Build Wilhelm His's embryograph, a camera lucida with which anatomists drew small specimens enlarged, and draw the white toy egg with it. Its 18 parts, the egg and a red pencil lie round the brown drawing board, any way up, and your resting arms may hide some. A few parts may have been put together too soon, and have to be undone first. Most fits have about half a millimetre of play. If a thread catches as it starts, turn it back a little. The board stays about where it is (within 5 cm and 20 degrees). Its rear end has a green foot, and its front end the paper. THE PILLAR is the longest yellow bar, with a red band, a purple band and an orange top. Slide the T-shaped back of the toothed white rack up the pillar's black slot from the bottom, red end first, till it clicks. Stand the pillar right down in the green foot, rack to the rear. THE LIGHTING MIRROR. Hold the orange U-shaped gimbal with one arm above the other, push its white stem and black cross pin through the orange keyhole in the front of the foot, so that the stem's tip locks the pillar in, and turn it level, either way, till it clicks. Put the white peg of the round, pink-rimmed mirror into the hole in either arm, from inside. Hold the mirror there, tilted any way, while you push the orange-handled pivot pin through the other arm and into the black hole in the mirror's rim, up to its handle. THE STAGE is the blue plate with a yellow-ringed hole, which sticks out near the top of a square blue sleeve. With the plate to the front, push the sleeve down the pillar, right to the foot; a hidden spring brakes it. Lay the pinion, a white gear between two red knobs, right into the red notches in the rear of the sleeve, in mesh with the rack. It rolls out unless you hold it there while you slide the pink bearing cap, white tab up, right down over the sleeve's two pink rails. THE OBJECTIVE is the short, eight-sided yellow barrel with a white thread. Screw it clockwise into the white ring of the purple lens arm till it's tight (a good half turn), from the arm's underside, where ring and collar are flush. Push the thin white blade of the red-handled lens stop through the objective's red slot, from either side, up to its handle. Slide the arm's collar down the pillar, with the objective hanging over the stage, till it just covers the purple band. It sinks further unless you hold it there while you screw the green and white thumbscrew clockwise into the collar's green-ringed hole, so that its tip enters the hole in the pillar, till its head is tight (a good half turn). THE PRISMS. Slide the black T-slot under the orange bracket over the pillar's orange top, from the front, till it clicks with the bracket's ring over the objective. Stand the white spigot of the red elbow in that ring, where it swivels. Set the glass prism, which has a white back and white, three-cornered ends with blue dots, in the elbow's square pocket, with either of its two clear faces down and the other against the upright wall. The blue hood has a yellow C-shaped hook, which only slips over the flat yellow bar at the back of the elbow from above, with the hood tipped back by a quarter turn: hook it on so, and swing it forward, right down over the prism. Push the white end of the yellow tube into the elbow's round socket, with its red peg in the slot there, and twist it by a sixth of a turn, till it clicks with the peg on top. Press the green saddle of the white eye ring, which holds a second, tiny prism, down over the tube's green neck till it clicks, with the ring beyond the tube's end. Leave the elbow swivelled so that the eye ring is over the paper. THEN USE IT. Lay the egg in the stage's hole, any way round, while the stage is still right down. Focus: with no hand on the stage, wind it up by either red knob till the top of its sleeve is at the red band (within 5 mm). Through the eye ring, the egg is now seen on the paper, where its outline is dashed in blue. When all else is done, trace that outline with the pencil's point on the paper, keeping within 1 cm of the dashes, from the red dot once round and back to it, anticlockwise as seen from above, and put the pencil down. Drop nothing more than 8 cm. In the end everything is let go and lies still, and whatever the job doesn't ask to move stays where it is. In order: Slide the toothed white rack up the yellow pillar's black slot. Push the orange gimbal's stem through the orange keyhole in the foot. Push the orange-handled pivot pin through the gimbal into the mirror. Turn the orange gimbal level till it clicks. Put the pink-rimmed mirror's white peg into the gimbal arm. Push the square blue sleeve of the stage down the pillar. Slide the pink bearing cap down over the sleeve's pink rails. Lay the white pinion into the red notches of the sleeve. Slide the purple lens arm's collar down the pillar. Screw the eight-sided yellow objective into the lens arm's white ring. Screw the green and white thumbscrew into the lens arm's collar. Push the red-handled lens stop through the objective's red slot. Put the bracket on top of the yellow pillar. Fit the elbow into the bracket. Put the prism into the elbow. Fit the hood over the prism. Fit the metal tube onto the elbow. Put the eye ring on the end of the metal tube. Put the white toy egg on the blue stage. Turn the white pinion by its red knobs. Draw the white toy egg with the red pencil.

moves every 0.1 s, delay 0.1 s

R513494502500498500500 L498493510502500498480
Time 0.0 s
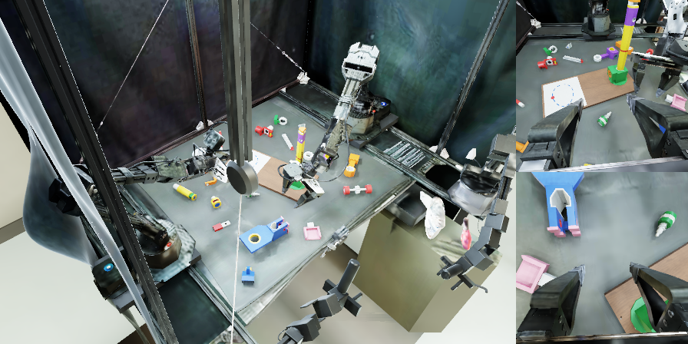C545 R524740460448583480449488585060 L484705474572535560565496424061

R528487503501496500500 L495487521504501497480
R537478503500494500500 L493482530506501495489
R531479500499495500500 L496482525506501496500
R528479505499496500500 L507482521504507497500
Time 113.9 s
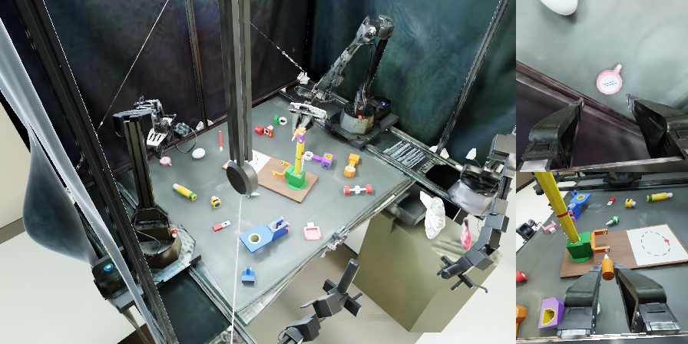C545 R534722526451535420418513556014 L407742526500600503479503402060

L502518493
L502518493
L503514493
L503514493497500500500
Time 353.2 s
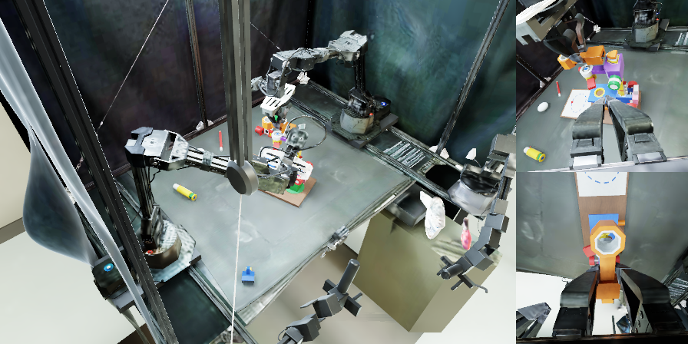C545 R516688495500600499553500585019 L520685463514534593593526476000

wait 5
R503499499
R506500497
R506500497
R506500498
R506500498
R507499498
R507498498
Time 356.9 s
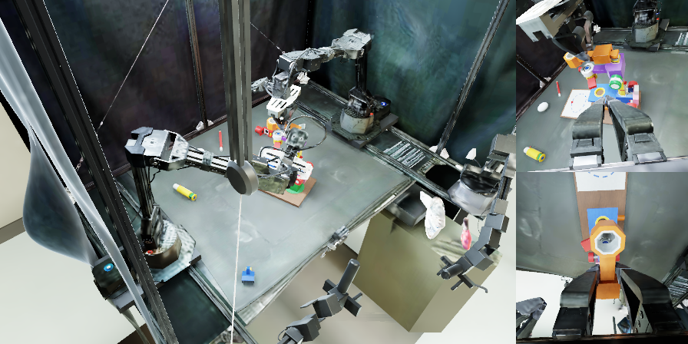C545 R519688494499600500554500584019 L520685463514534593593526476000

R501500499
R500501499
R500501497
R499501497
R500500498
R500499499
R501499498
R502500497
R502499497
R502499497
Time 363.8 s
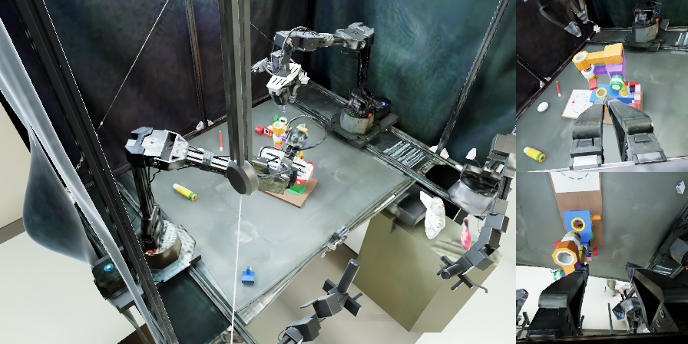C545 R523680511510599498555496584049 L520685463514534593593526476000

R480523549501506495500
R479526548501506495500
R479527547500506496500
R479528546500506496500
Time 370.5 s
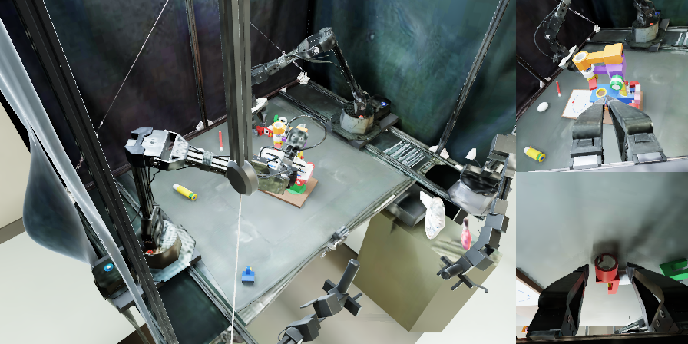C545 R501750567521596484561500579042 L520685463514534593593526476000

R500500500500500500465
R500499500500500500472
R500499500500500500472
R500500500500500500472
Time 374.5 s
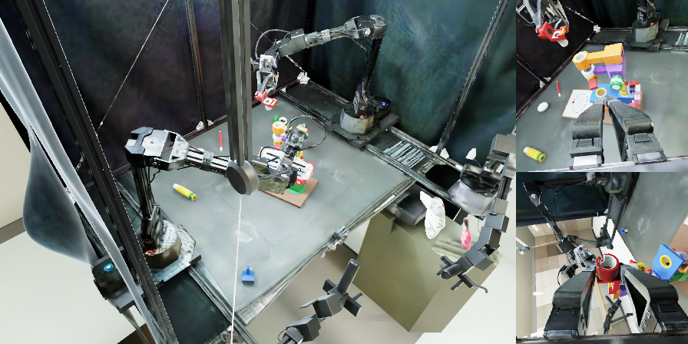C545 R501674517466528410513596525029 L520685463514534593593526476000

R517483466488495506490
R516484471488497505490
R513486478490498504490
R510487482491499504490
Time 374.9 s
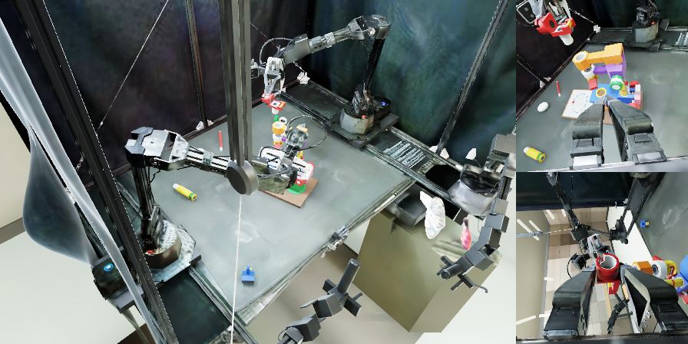C545 R506668505470514406504599513029 L520685463514534593593526476000

R506492489494499502490
R504500492495500501490
R504505494495500501490
R503507494496500501490
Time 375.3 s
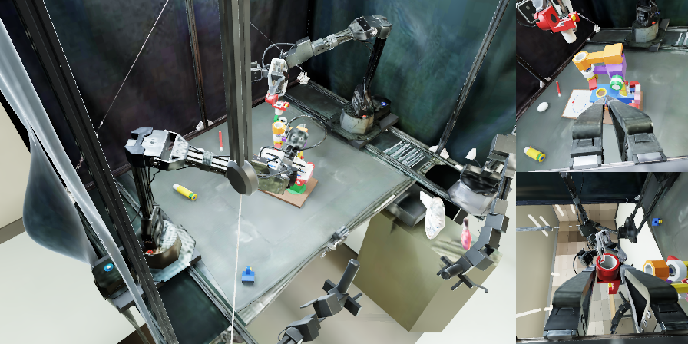C545 R509666501471506405501600506029 L520685463514534593593526476000

R503508495496500500490
R502509495497500500490
R501510495497500499490
R501511495497500499490
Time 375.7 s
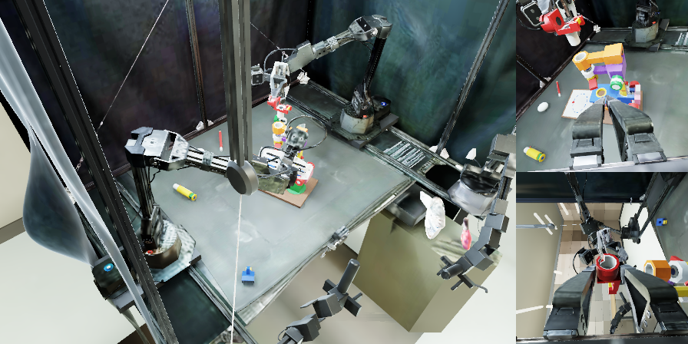C545 R510667499470502404498600503029 L520685463514534593593526476000

R501509496
R499506498
R498505499
R499504499
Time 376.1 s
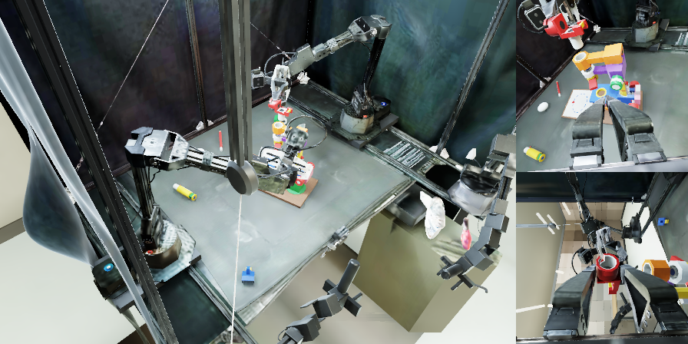C545 R511669498470501404498600501029 L520685463514534593593526476000

R498504499
R499504499
R499503500
R499502500
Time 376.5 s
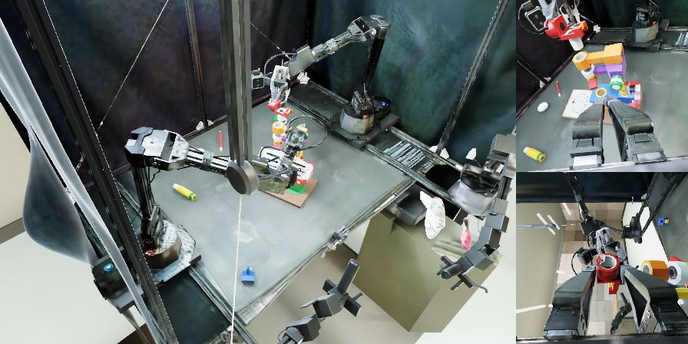C545 R510670498470500404499600501029 L520685463514534593593526476000

hold
hold
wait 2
R496500500500499498490
R493500500500498496490
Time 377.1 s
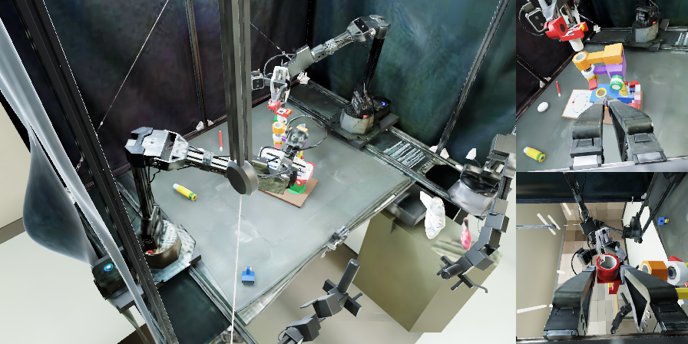C545 R510670498471500404500600501029 L520685463514534593593526476000

R491499500500497496490
R492496500
R494498501
R495502502
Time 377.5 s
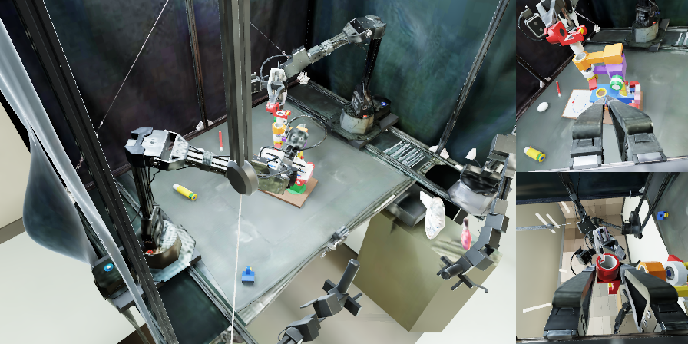C545 R509672497474502403505600501029 L520685463514534593593526476000

R496503502501501500490
R496502502
R497501502
R497500502
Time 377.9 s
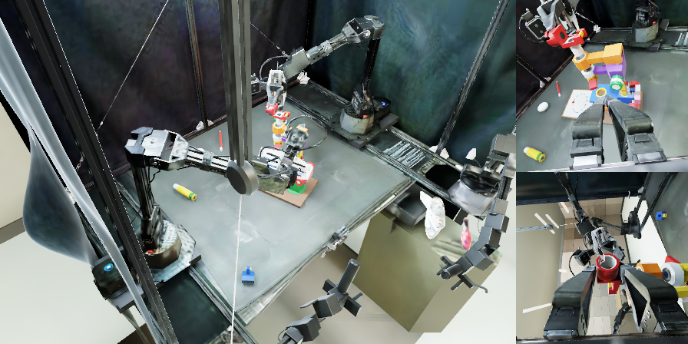C545 R509673497474502403505600501029 L520685463514534593593526476000

R498500502
R498499502
R498499502
R498499502
R498499502
R499498501
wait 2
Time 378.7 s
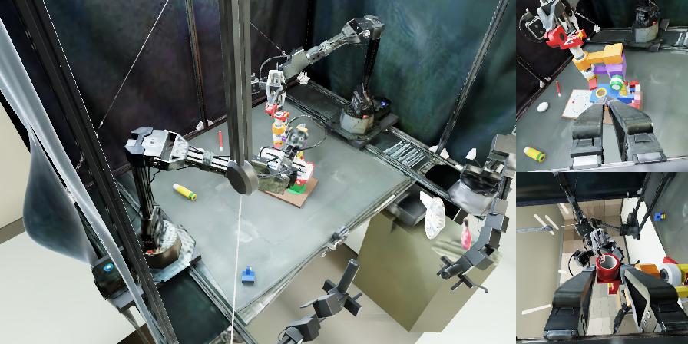C545 R508673498473503404505600502029 L520685463514534593593526476000

R500498500
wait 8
R500501500
R500504499
R500505499
R500506499
R501508499
R501510499
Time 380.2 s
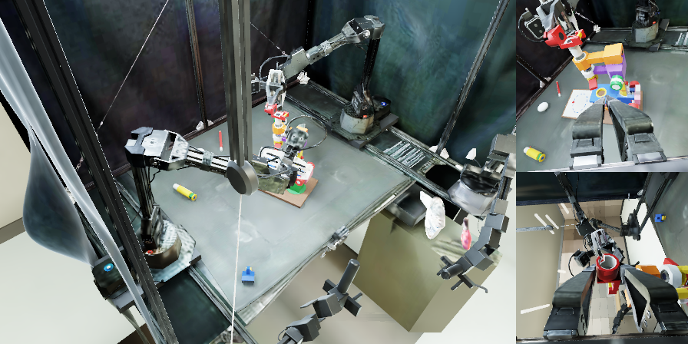C545 R508673498473502404504600501029 L520685463514534593593526476000

R501512499
R501514499
R501514499
R501514499
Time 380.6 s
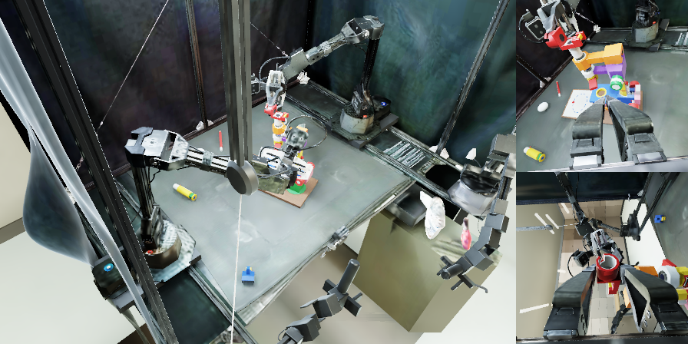C545 R508674498473502404503600501029 L520685463514534593593526476000

R502512499
R502511499
R502511499
R502511499
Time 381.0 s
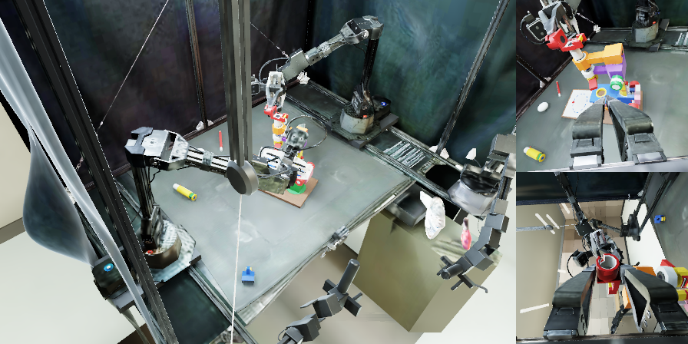C545 R508674498473501404503600501029 L520685463514534593593526476000

R502511499
R501510499
R500506500
R500502500
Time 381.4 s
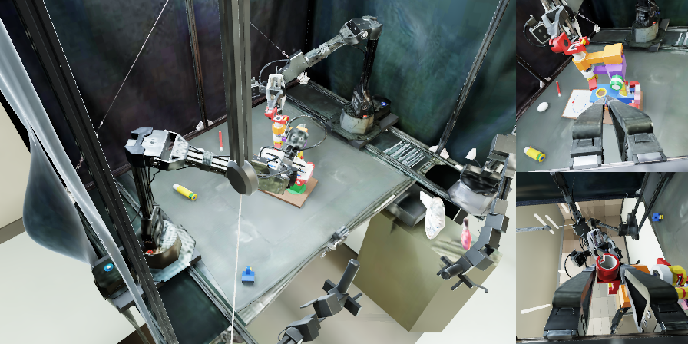C545 R508677497474502404505600501029 L520685463514534593593526476000

hold
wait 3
R500503500
R500506500
R500508500
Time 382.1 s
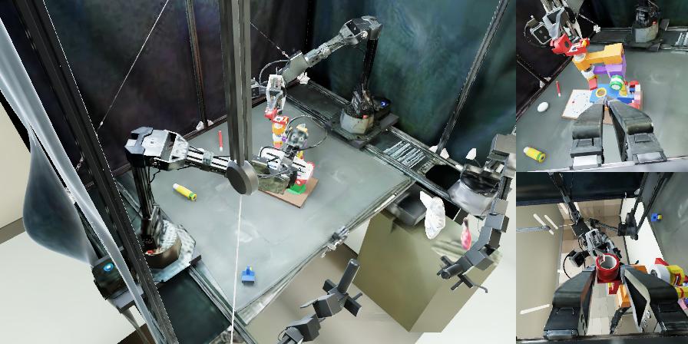C545 R508678497474503404505600502029 L520685463514534593593526476000

R500507501
R500507501
R500507500
R500507500
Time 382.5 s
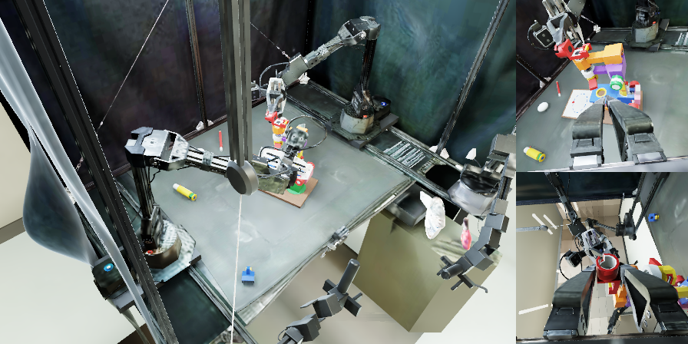C545 R508681497474503404504600502029 L520685463514534593593526476000

R499504500
hold
hold
hold
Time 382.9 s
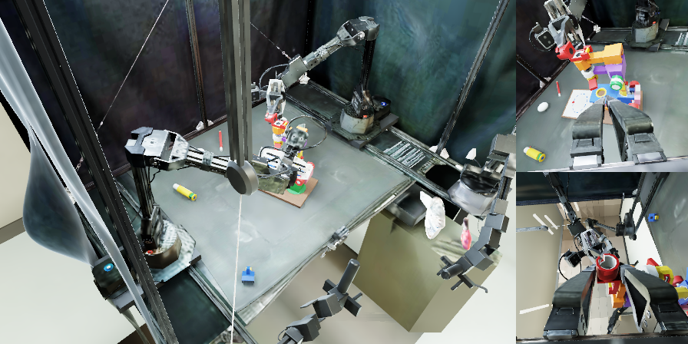C545 R508682497474503404505600501029 L520685463514534593593526476000

R500500500499500500514
R501499500500500500511
R500498502500500500508
R499497504
R501496518499501500500
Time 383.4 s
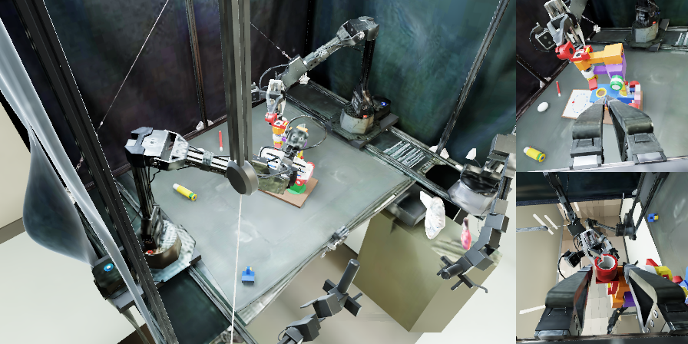C545 R508682497473503404505600501039 L520685463514534593593526476000

R504495531
R507497536500501499500
R510500534502501498500
R512511527506500492500
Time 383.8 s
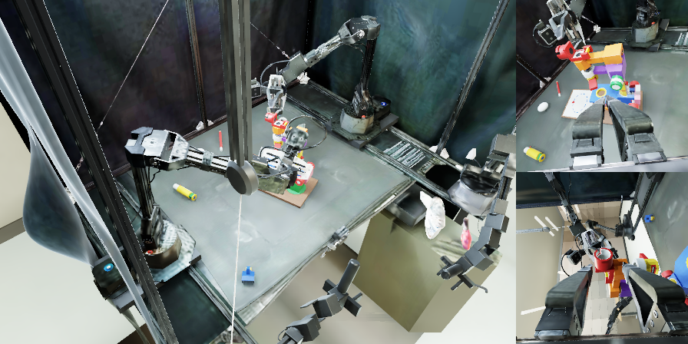C545 R509683507472503404506600502039 L520685463514534593593526476000

R512520522510499486500
R513526521512499483500
R513527523513500483500
R512527526513502483500
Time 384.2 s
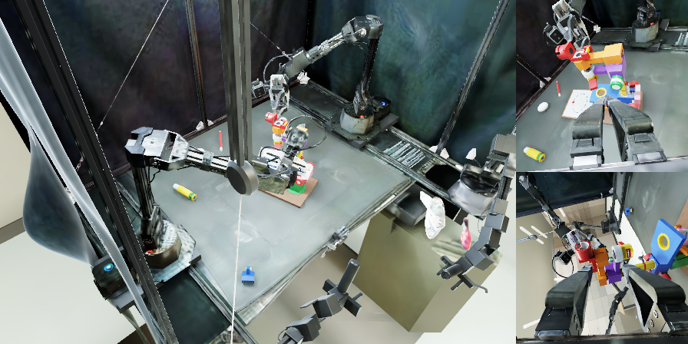C545 R513691515475519405523596513039 L520685463514534593593526476000

R512527527513503483500
R512526528513504483500
R513526529513504483500
R514525530514505483500
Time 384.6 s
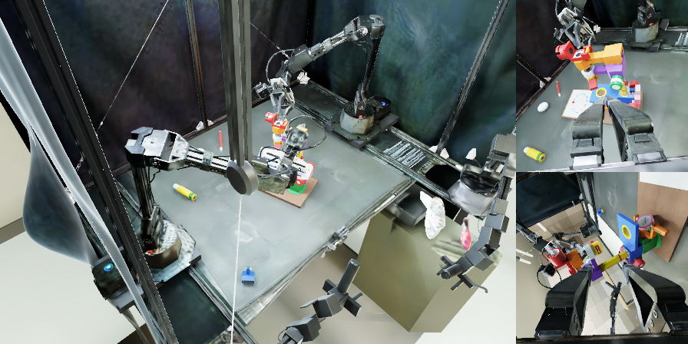C545 R518701524479539410544586526039 L520685463514534593593526476000

R513525531514506484500
R514524532514507485500
R514524533514508484500
R514522535514509485500
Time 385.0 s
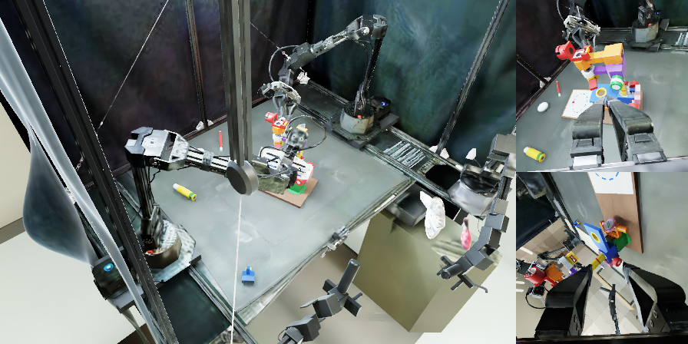C545 R523710535483557419563569536039 L520685463514534593593526476000

R515521536514509485500
R510513524509507491500
R511513524509507491500
R512515528511509488500
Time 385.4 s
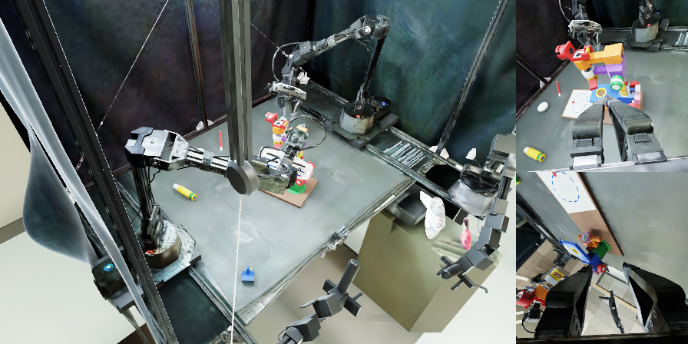C545 R527717545487570430576553538039 L520685463514534593593526476000

R509511523509507491500
R510511525509508491500
R513513530511509490500
R510510524509508492500
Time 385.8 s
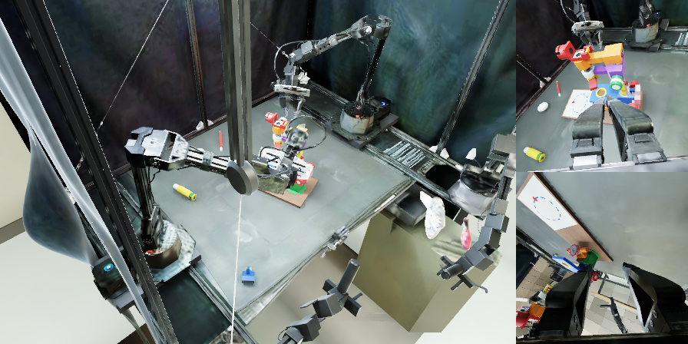C545 R531722553490579439584539537039 L520685463514534593593526476000

R512510526510509492500
R515512530512510490500
R511509524509508492500
R512509526510509492500
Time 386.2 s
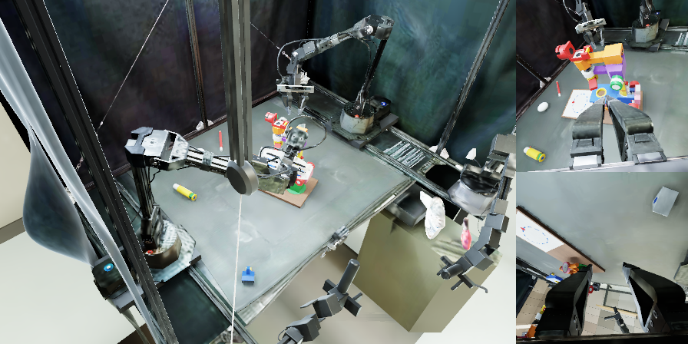C545 R536725562494586450591525532039 L520685463514534593593526476000

R515510531512511491500
R512508525509509493500
R511508523509508494500
R511510523510508494500
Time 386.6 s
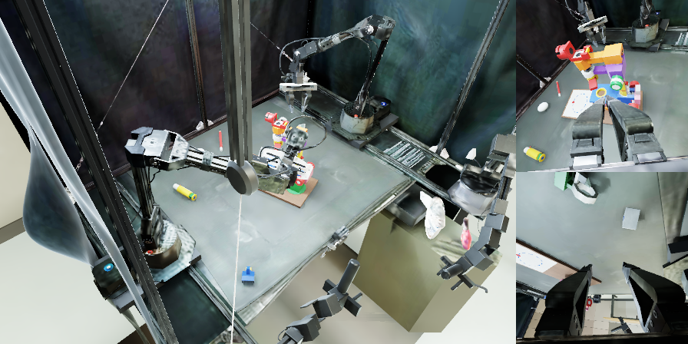C545 R540729570498592460596513525039 L520685463514534593593526476000

R512510523510509494500
R508507517507507496500
R506508511505505497500
R506510507504504497500
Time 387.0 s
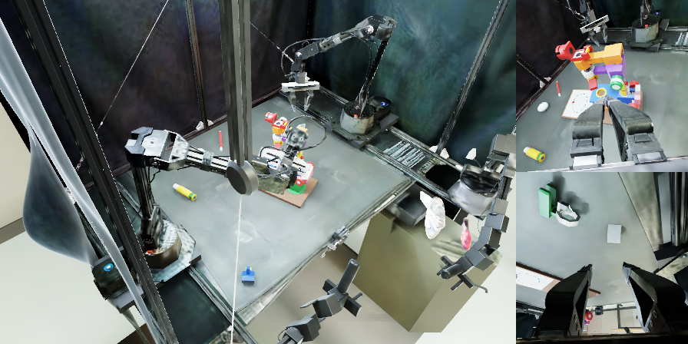C545 R543732576501595468598506519039 L520685463514534593593526476000

R506511506503504498500
R505510505503503497500
R505510505503503497500
R505510504502503497500
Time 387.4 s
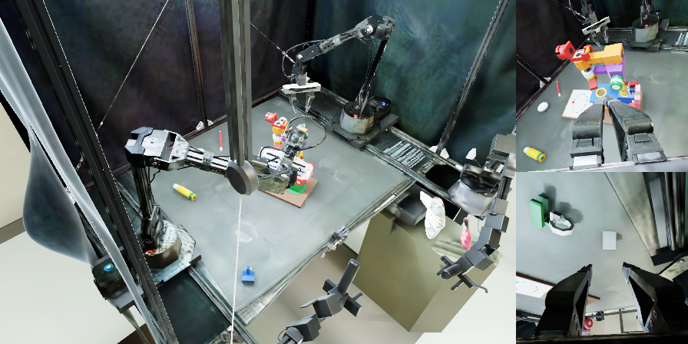C545 R545735578502596471598503517039 L520685463514534593593526476000

R505509504502503498500
R504509504502503498500
R503506504502503498500
R502504503501503498500
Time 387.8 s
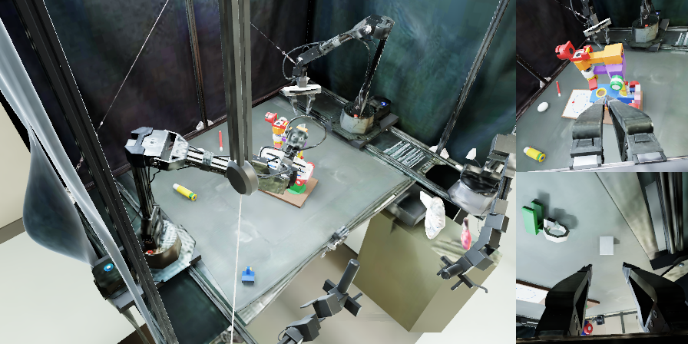C545 R546737578503596473599501516039 L520685463514534593593526476000

R502502503
R501502502
R501501502
R501501502
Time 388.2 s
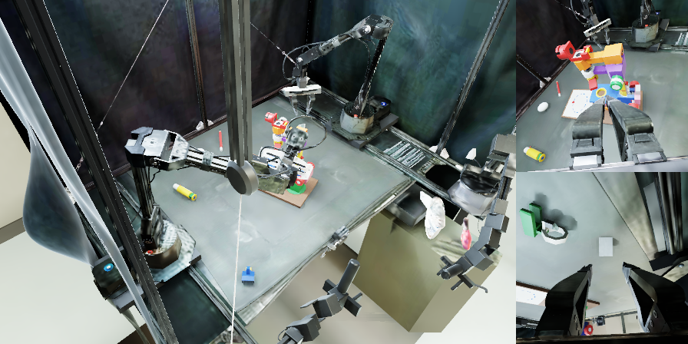C545 R546738579504596473599501515039 L520685463514534593593526476000

R501501502
hold
hold
hold
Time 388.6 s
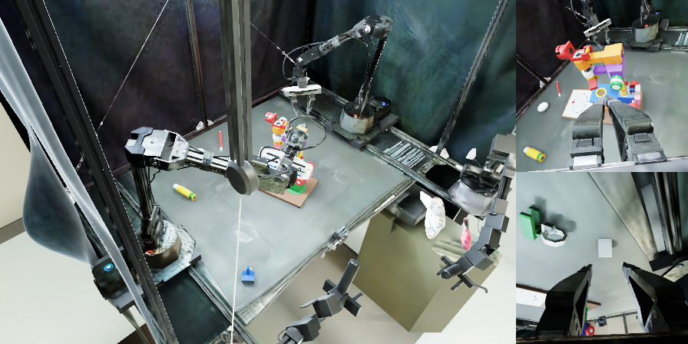C545 R546738579504596473599500514039 L520685463514534593593526476000

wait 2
R498509497501499501500
R497517495
R498516495501499502500
R499513494
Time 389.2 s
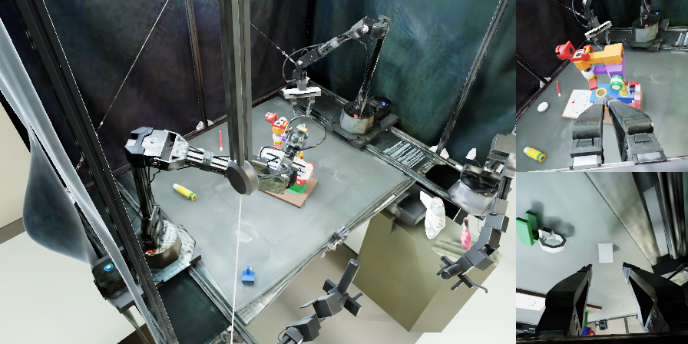C545 R546741579503597475599500513039 L520685463514534593593526476000

R500512494500498500500
R500512494
R500511494
R501509495
